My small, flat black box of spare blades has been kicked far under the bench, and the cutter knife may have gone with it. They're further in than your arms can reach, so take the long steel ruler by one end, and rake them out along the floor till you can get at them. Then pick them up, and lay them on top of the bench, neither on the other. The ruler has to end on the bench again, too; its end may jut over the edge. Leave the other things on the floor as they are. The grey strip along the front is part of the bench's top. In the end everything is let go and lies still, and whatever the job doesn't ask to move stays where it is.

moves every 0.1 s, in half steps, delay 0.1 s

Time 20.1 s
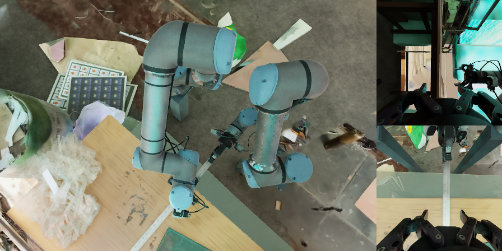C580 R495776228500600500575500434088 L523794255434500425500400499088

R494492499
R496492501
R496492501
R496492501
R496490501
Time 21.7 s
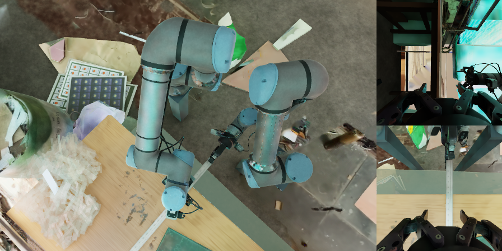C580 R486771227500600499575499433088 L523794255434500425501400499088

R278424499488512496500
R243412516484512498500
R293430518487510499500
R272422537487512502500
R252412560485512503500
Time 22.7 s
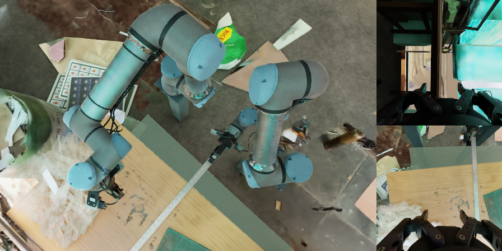C580 R415745241498599485566490425088 L523794255434500425501400499088

R338432604490510507500
R312416640491512511500
R296402680490514514500
R333418653492510513500
R324406690491512516500
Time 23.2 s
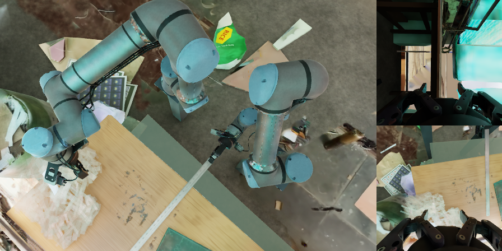C580 R387732262492598480562489422088 L523794255434500425501400499088

R375430644493510512500
R366418681496512515500
R363406717495514518500
R392422681497510514500
R395412710498512518500
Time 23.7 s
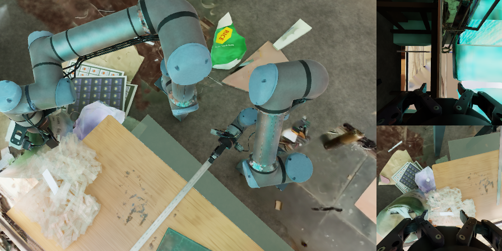C580 R366720290483596478558492419088 L523794255434500425501400499088

R406408727499512520500
R429428682500510514500
R438422698501510516500
R452422701504510517500
R459420708504512517500
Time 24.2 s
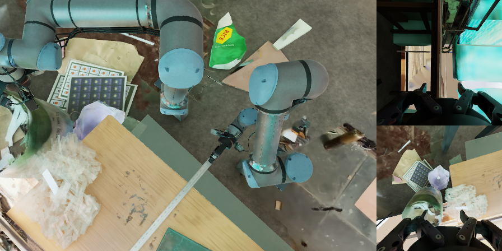C580 R356709317474594479554496416088 L523794255434500425501400499088

R470422703505512518500
R482430681506510516500
R490442651506508513500
R496458609504506509500
R499474570503504505500
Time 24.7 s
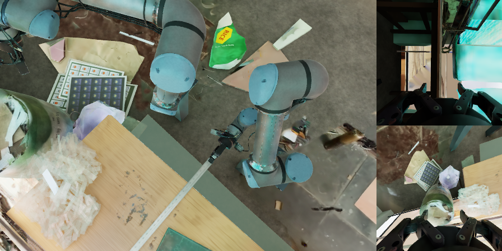C580 R352698344466592483549503413088 L523794255434500425501400499088

R500486539
R499492520
R499498510
R499498503
R499500503
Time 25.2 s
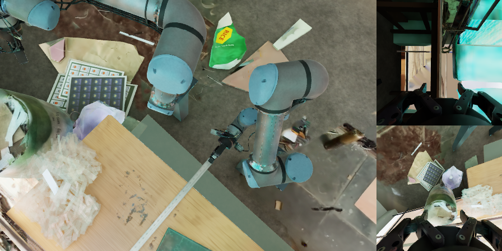C580 R352696349464592484548504413088 L523794255434500425501400499088

hold
hold
L502498499499502498460
L502498499499502498460
L502498499499502498460
hold
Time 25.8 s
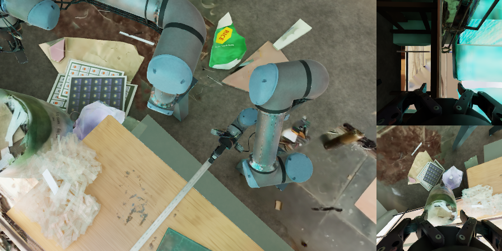C580 R352696349464592484548504413088 L523794255434500425500400500081

L500500500500500500460
L500500500500500500460
L500500500500500500460
L500500500500500500460
L500500500500500500460
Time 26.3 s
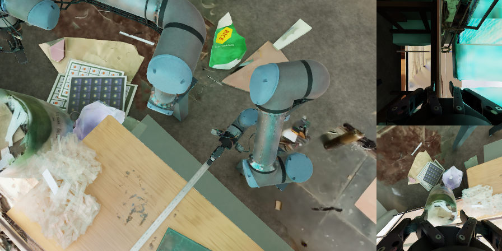C580 R352696349464592484548504413088 L523794255434500425500400500034

L500500500500500500466
L501488502497500502481
L503476505495500503491
L506466508494500506494
L507458510493500507500
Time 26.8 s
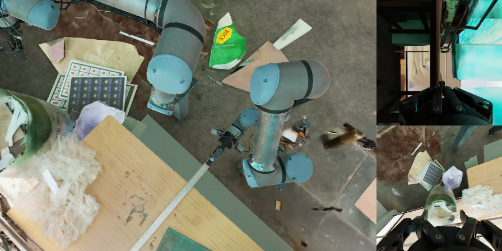C580 R352696349464592484548504413088 L524792255434499425500400501004

L509454511493500507500
L509452511493500507500
L509452511493500507496
L509454511493500507496
L506464508493500504496
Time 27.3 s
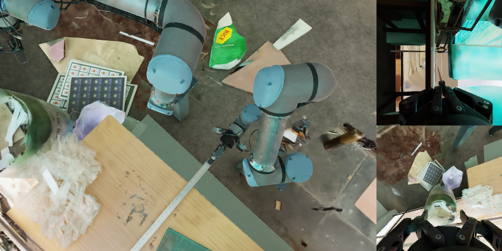C580 R352696349464592484548504413088 L525785257434493425504400505004

L504476507
L502486503
L501492502
hold
hold
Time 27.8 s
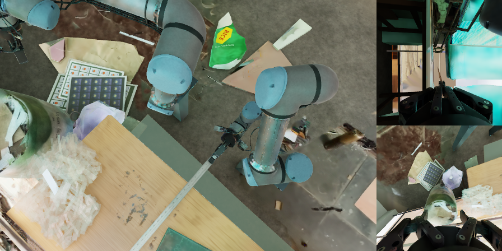C580 R352696349464592484548504413088 L526782257434491425505400507004

hold
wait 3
L502502511
L505502540503502501496
L514500582503504501496
L527496638504508499496
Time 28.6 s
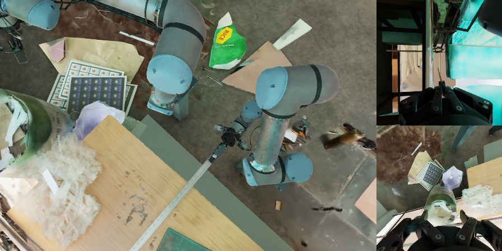C580 R352696349464592484548504413088 L526782262433491426506400506004

L549488691506510498496
L576476743508512497496
L569478700506510498496
L598464726506512498496
L633446745508514497496
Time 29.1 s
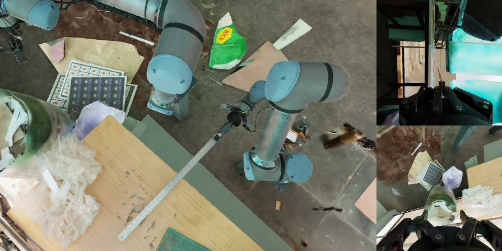C580 R352696349464592484548504413088 L534780289430494429505400503004

L614452698506512498496
L655430721507514496496
L621444659505510497496
L667418682506514494496
L716390693509516492496
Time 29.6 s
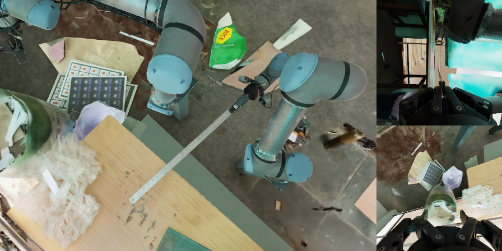C580 R352696349464592484548504413088 L556770323425498434504400499004

L683406654507514493496
L726378654508516490496
L671406604504512492496
L710378602506514491496
L745354589505516489496
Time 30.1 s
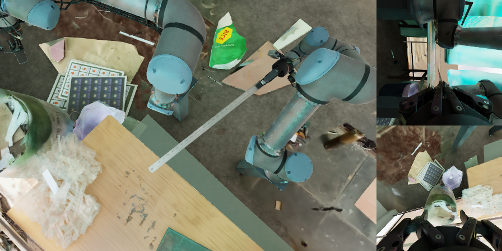C580 R352696349464592484548504413088 L583756343420503440500400496004

L703376566503512491496
L726356551503514491496
L732344527504514488496
L683374515503512491496
L688364497502512489496
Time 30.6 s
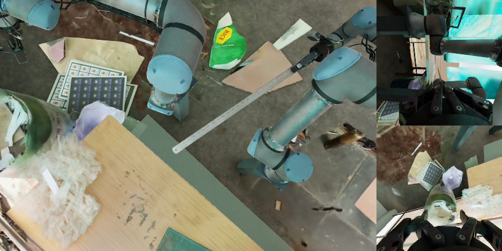C580 R352696349464592484548504413088 L617735353416508446494400493004

L677364480502512489496
L667366470501512490496
L647378464501512490496
L610406467500510493496
L571438477499506496496
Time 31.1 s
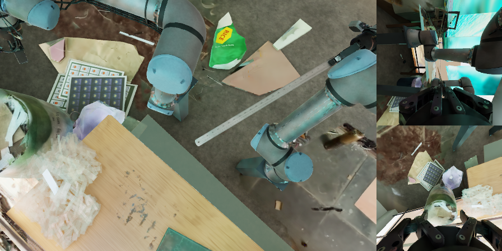C580 R352696349464592484548504413088 L642716349414513451489401493004

L540464485
L521482491
L509492496
L504496499
hold
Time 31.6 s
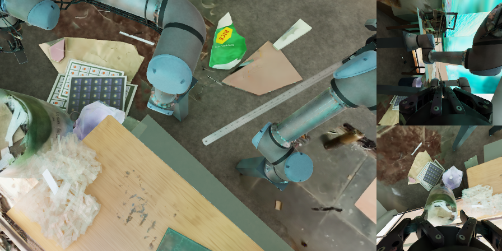C580 R352696349464592484548504413088 L647712348413514452488401493004

hold
hold
L498512504
L494538513502498499496
L490578528501496497496
L481628547501492497496
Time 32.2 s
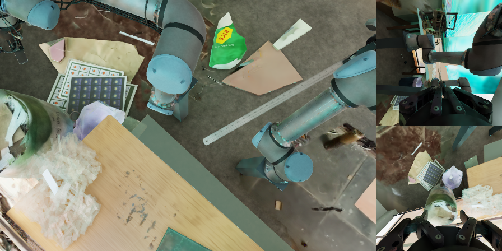C580 R352696349464592484548504413088 L647714348414514452487401493004

L467680563502490496496
L451732574502488496496
L455692559502490496496
L439726560502488496496
L417758556504486495496
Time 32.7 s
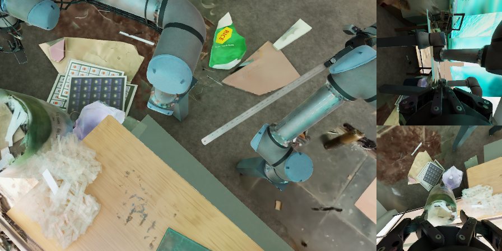C580 R352696349464592484548504413088 L642741358416517448485401492004

L430712542502488496496
L405752537504486495496
L425688524502488496496
L399732517502486496496
L371772505504484495496
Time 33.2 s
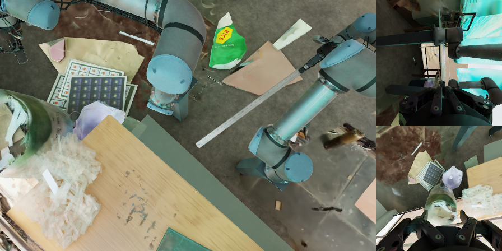C580 R352696349464592484548504413088 L629779364421520442484402489004

L389726500502486496496
L362760481504484495496
L395692479502488496496
L370724460502486496496
L348748438504484495496
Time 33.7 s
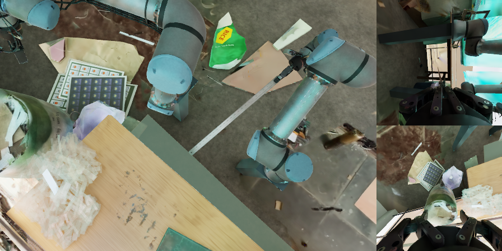C580 R352696349464592484548504413088 L613810363426523437482403486004

L374702445503488498496
L357718423505486497496
L349720401505486497496
L378674415503488498496
L373678397503486498496
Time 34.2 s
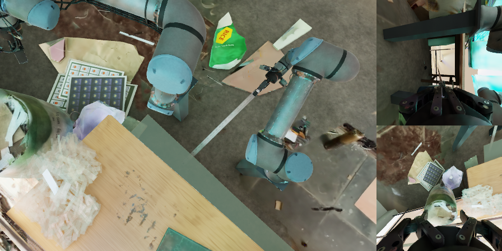C580 R352696349464592484548504413088 L592844352431525432481403483004

L377670388503486498496
L377664378503486498496
L386650377503488498496
L404624389503490498496
L429590413502492499496
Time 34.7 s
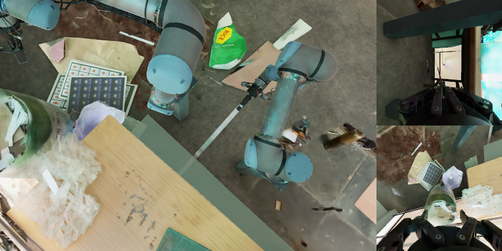C580 R352696349464592484548504413088 L574868336436528428481404480004

L455558441
L473532463
L484516480
L491508489
L496504493
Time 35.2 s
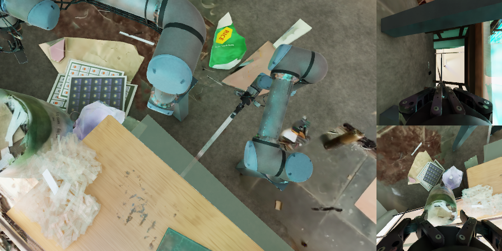C580 R352696349464592484548504413088 L569875329438528427481404479004

L497502495
L498500497
hold
hold
hold
